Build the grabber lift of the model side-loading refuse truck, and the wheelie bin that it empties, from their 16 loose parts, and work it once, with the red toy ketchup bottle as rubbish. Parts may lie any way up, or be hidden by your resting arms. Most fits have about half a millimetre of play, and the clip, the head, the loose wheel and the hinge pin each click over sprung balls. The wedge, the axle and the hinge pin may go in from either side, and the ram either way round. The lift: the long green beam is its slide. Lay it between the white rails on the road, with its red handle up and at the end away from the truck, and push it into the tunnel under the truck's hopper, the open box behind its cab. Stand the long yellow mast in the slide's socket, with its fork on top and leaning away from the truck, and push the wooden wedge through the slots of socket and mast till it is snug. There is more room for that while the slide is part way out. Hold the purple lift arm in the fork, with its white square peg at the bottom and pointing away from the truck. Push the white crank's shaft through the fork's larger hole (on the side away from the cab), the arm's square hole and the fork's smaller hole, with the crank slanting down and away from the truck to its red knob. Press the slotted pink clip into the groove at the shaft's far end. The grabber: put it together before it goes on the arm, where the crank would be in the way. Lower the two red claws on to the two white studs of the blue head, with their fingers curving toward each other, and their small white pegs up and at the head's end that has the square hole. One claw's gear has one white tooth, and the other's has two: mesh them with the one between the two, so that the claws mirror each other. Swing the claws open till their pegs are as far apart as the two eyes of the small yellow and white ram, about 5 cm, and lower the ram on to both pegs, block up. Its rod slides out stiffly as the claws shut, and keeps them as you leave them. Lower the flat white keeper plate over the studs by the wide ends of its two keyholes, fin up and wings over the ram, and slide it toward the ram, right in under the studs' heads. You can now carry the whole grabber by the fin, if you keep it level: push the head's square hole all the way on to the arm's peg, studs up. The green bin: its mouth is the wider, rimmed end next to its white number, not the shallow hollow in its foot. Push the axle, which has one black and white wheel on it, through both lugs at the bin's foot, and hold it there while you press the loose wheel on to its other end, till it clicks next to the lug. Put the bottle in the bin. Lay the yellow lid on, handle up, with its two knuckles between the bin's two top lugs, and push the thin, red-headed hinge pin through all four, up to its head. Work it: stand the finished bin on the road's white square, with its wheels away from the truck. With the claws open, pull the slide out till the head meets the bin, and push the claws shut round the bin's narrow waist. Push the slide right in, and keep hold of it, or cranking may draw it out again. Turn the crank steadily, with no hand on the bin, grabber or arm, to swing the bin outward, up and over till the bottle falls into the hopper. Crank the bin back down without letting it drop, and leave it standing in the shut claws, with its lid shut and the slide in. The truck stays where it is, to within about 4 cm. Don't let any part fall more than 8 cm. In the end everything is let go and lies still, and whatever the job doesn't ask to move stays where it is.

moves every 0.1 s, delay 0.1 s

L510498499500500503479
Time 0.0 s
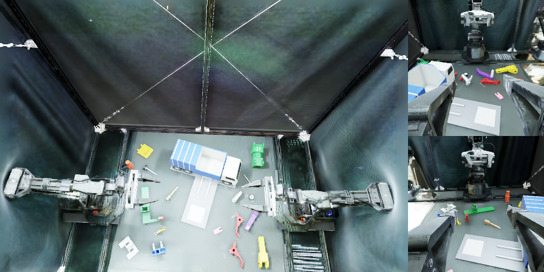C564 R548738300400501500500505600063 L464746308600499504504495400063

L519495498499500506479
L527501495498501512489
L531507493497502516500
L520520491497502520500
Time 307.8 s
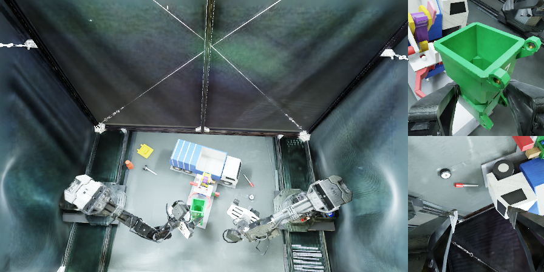C564 R555780300509579561416473546063 L503788293577536552561482423051

L494525508516506501490
L494523507513504502490
L494521506510503502490
L493519506508502502490
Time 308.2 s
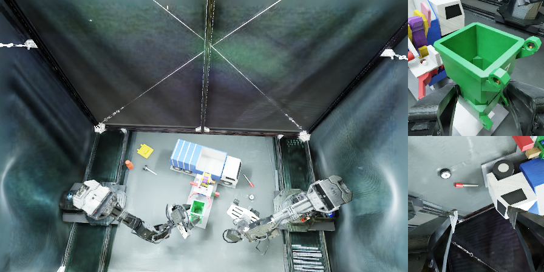C564 R555780300509579561416473546063 L504793295581528551555493417051

L493519506507501502490
L493518506507501502490
L493518506507501502490
L493517506507501502490
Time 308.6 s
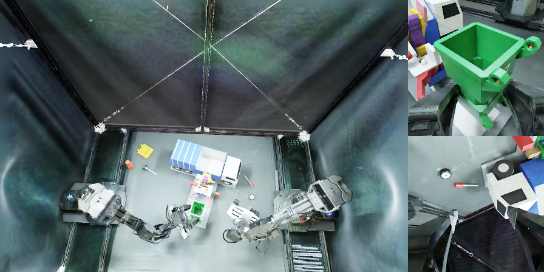C564 R555780300509579561416473546063 L504796295583524551552498415051

L493514506505500502490
L492512506504500502490
L492510506503499503490
L493510506502499503490
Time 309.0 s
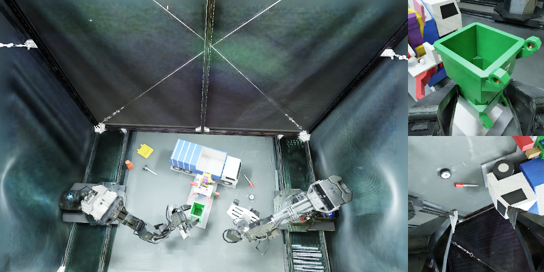C564 R555780300509579561416473546063 L503797295584522550551500414051

L493510506502499503490
L493509506502499502490
L494507504
L496504503
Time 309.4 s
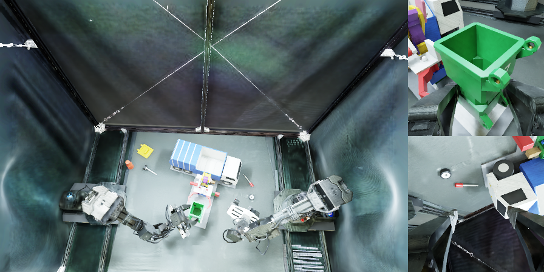C564 R555780300509579561416473546063 L502799296583523551552502415051

L498502502
hold
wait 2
L501502499
L501503499
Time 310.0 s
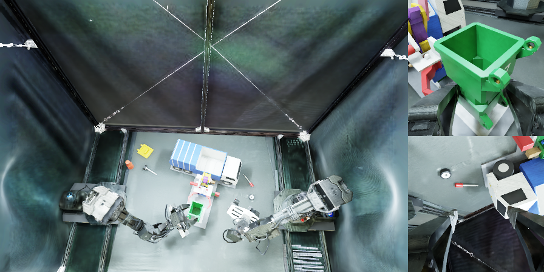C564 R555780300509579561416473546063 L502800297583523551552503415051

L501504499
L501505499
L502506499
L502507499
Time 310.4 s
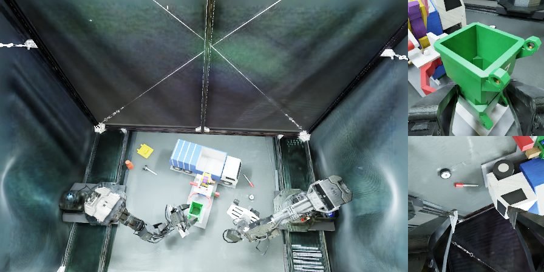C564 R555780300509579561416473546063 L501802297583523551552503415051

L502504499
L502503499
L502504498
L502504499
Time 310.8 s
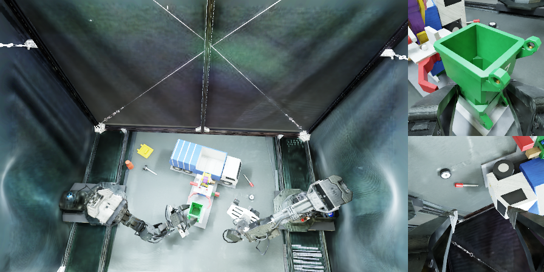C564 R555780300509579561416473546063 L501804297582524551552503415051

L503501498
L503500498
L503500498
L502500498
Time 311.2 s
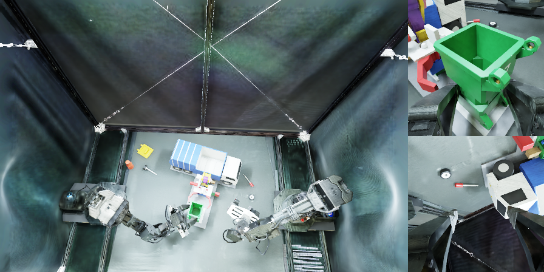C564 R555780300509579561416473546063 L501805297583523552552503415051

L502500498
L502500498
L502500498
hold
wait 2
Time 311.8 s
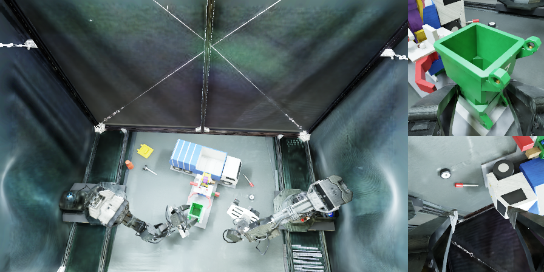C564 R555780300509579561416473546063 L502805296583523551552503415051

hold
L500501500500500501514
L500500500500500500510
L500500500500500500508
hold
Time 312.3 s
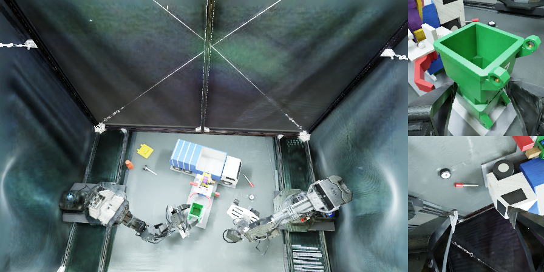C564 R555780300509579561416473546063 L502805296583523551552503415060

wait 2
L493498497
L487495494
L477493489
L471490486
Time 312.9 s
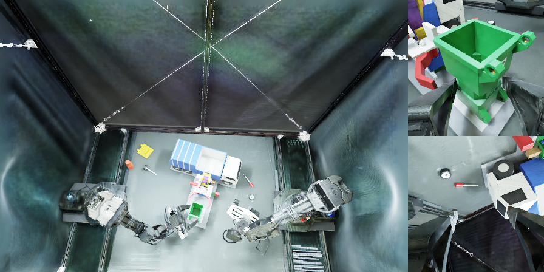C564 R555780300509579561416473546063 L498804294583523551552503415060

L466484491500503505500
L462481497500506511500
L473485502499504510500
L474490505499505513500
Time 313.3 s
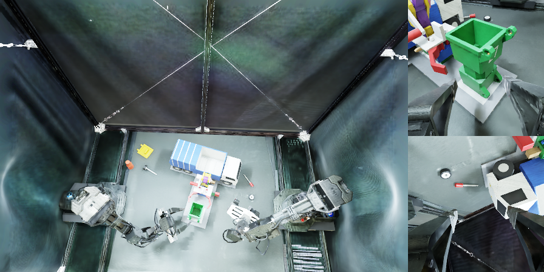C564 R555780300509579561416473546063 L488798291583530547547507412060

L471491507500507517500
L469490508499509519500
L470491509498509518500
L473494512498507517500
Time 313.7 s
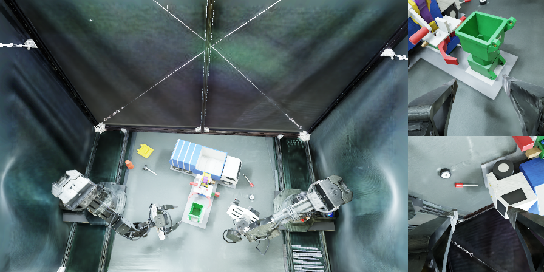C564 R555780300509579561416473546063 L478793293580547538534517408060

L475496512498506516500
L477498511498505514500
L478499511498505513500
L480499511498505513500
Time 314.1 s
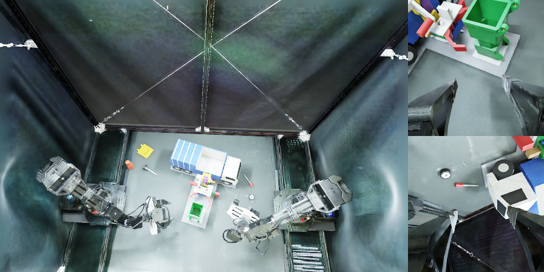C564 R555780300509579561416473546063 L471790296574560531522522405060

L481499510498504512500
L483500510498503511500
L484500509498503511500
L485500510498503511500
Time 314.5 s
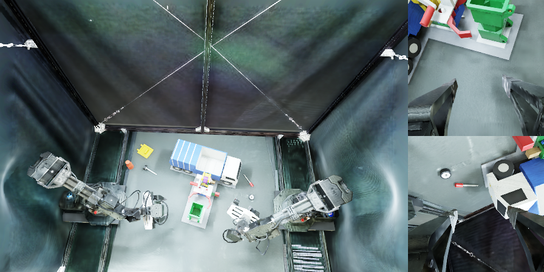C564 R555780300509579561416473546063 L464789300566570527512526404060

L485499509497504510500
L487497509497504510500
L487496509497503510500
L487496510498503511500
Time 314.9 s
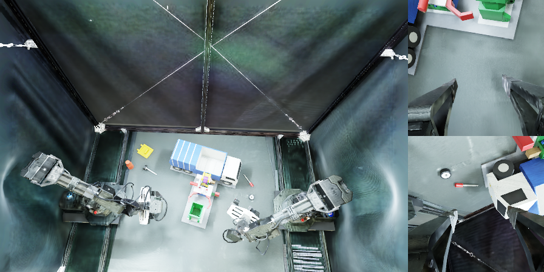C564 R555780300509579561416473546063 L458788304557579523502527404060

L487496510498504511500
L486496512497504512500
L486495513497504513500
L484495516498505514500
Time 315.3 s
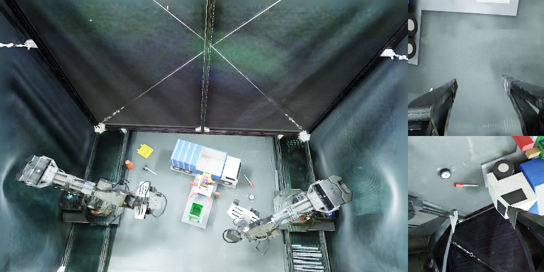C564 R555780300509579561416473546063 L452787309545587519490526404060

L482495518498506516500
L481495521498507517500
L480496522498507518500
L480498523498507519500
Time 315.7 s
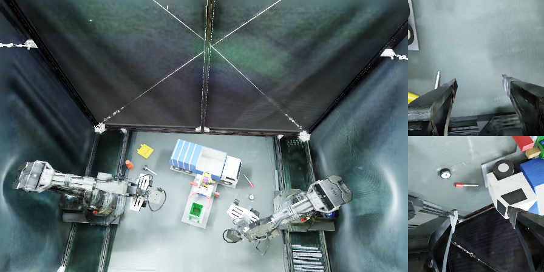C564 R555780300509579561416473546063 L444785316527595515473522406060

L481499524498507519500
L482500525498508519500
L482501526499508519500
L482503529499507518500
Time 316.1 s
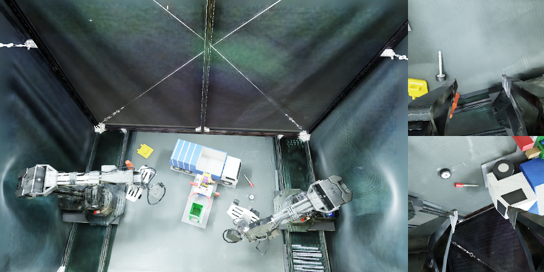C564 R555780300509579561416473546063 L437784325504599512458512410060

L480504533500507518500
L482507536500504511500
L484510537500501505500
L484512538
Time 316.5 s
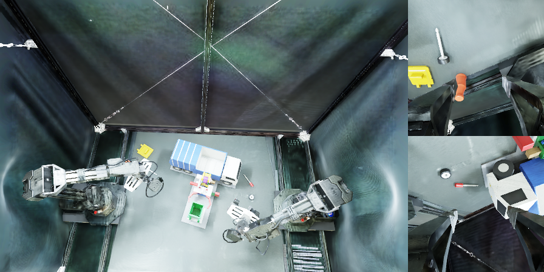C564 R555780300509579561416473546063 L431785336490599512449506414060

L489510526
L492517524
L497523527
L496527530
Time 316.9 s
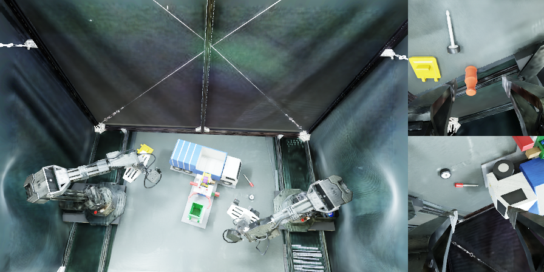C564 R555780300509579561416473546063 L428789346490599513449506414060

L497520522
L502520513
L508520507
L509520506
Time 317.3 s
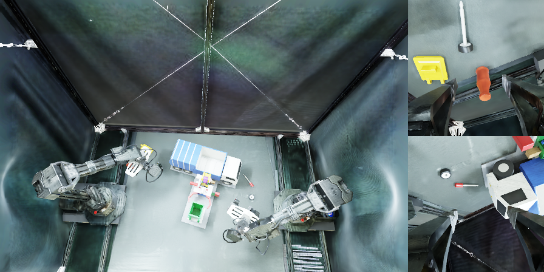C564 R555780300509579561416473546063 L428796352489599513450505414060

L508517505
L507514505
L507512504
L507510505
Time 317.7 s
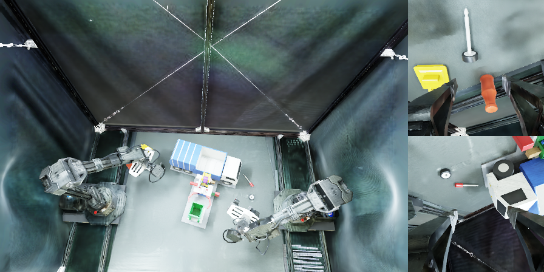C564 R555780300509579561416473546063 L430800353488599512450504414060

L508509504
L508509504
L508508505
L506506503
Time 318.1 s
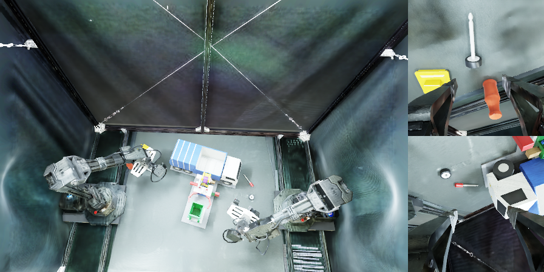C564 R555780300509579561416473546063 L432803354488599512450504414060

L505503502
L504502502
L504502502
L503502501
L503502502
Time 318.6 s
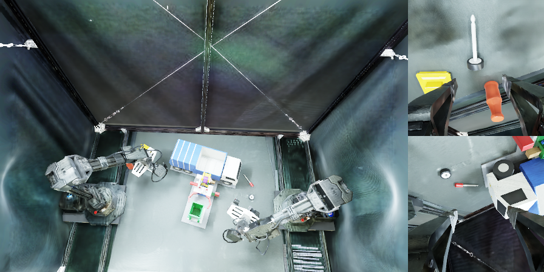C564 R555780300509579561416473546063 L432803354488599512450505414060

L502501501
hold
hold
hold
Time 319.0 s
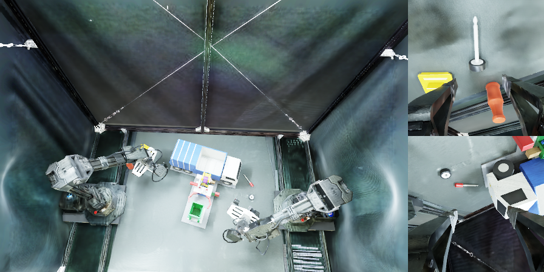C564 R555780300509579561416473546063 L433804355489599512450505414060

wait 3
L501503500499500499484
L502506500499500498484
L499513500499500499491
L497517501
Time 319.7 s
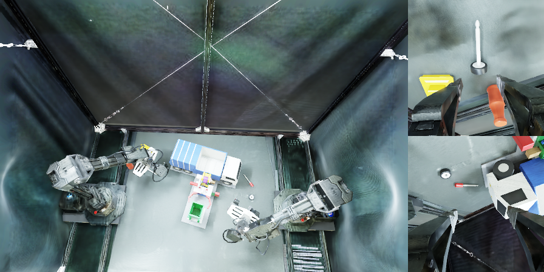C564 R555780300509579561416473546063 L434805355491599512450506413045

L493518500
L493513499
L493511499
L493511498
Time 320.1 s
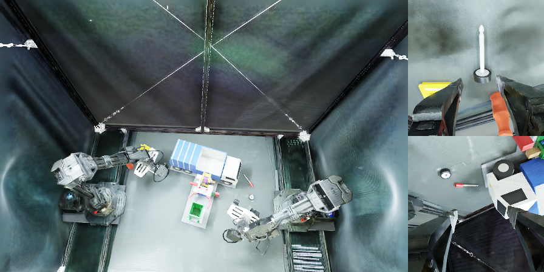C564 R555780300509579561416473546063 L434810356492599512450506414045

L492511498
L492511498
L493511499
L493511499
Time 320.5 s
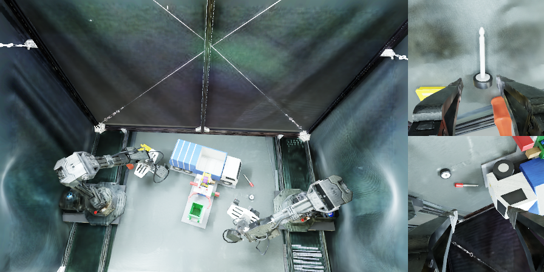C564 R555780300509579561416473546063 L434813356492599512450506414045

L493508498
L493505497
L493504497
L493503497
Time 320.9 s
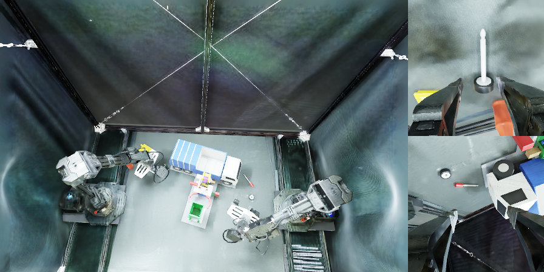C564 R555780300509579561416473546063 L434814356492599512450506414045

L493503498
L493502498
L495502499
L497501499
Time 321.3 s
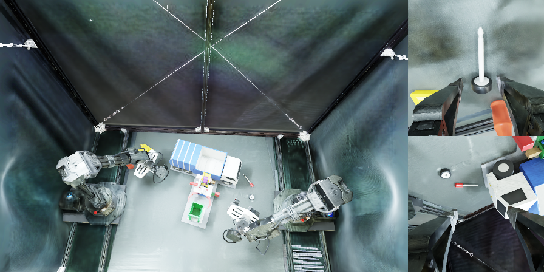C564 R555780300509579561416473546063 L432814356491599511450505413045

hold
hold
hold
L500500500500500500460
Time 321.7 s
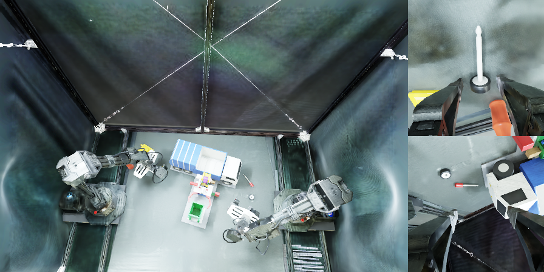C564 R555780300509579561416473546063 L432815356491599511450505413045

L500500500500500500460
L500500500500500500471
L500500500500500500473
L500500500500500500473
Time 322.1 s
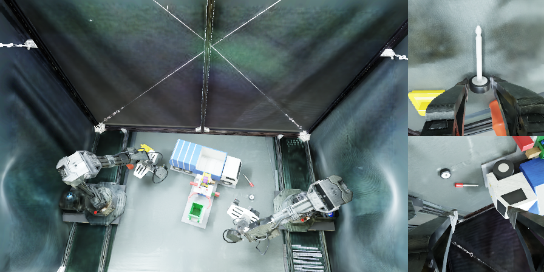C564 R555780300509579561416473546063 L432815355490599511450505413028

L500500500500500500473
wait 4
L500495500
L500489500
L501480501
L503473502
L513466488501505498490
L522462473501510498490
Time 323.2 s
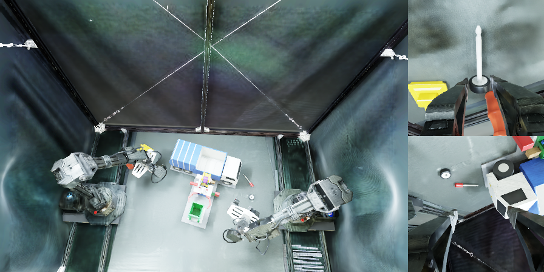C564 R555780300509579561416473546063 L430808354489599510450503413028

L528471464501513498490
L528481463501513498490
L526488464501511498490
L519491477501507497490
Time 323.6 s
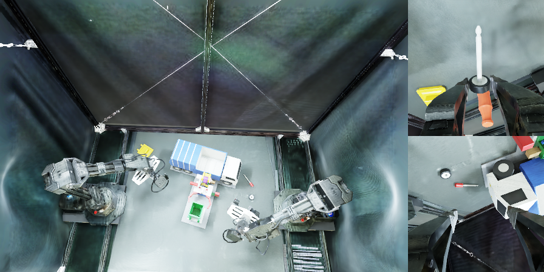C564 R555780300509579561416473546063 L438801341490599512437503422028

L519493476501508497490
L521495473500508498490
L525495464500511498490
L520495475500508498490
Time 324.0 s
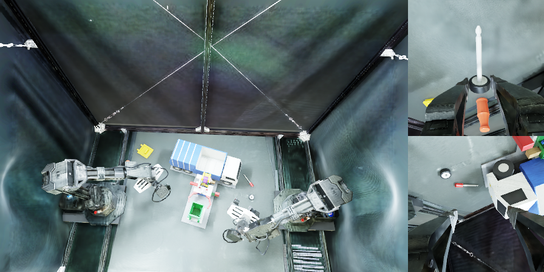C564 R555780300509579561416473546063 L443800331493599513430504429028

L519498475500508498490
L521501472500508499490
L526501463500511498490
L520500473500508498490
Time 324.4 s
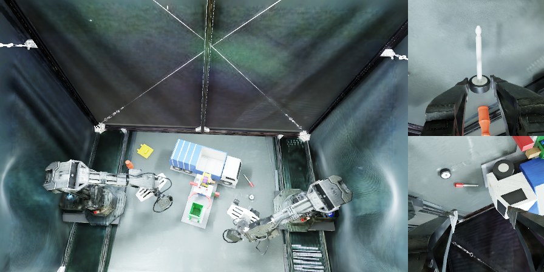C564 R555780300509579561416473546063 L448801322494599514423504436028

L520502474500508498490
L521504472500508499490
L524505466500510498490
L520503473500508498490
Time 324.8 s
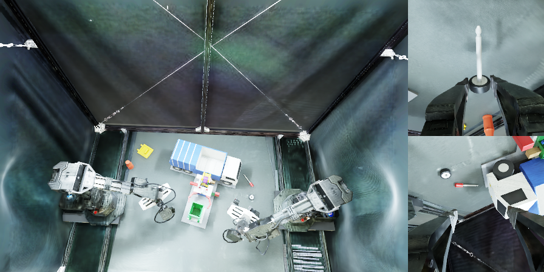C564 R555780300509579561416473546063 L454803313495599515417504445027

L516505479500505498490
L514507483499504498490
L514508484499504498490
L513507485500503498490
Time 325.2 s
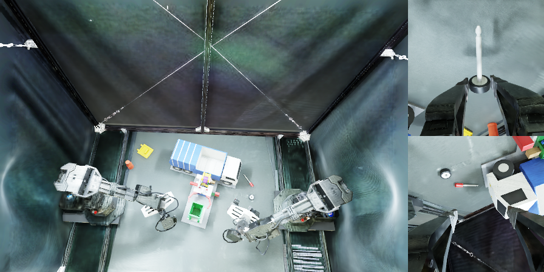C564 R555780300509579561416473546063 L457806307496599515414504449027

L511505488500502498490
L511503489500503498490
L510502490499503498490
L510502490
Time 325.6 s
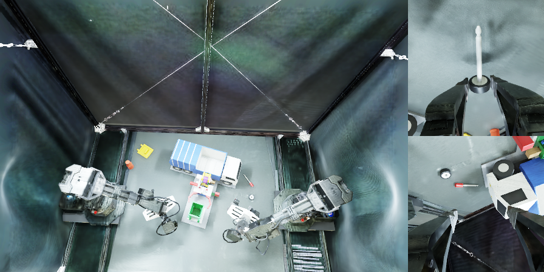C564 R555780300509579561416473546063 L458809304496599515413504451027

L510502490
L510502490500502498490
L509500492
L508498495
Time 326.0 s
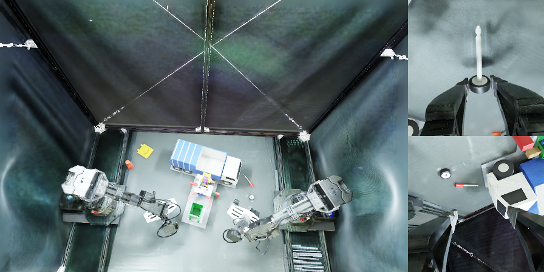C564 R555780300509579561416473546063 L459811302496599515412504452027

L507497496
L506497497
L506497497
L506497497
L505497497
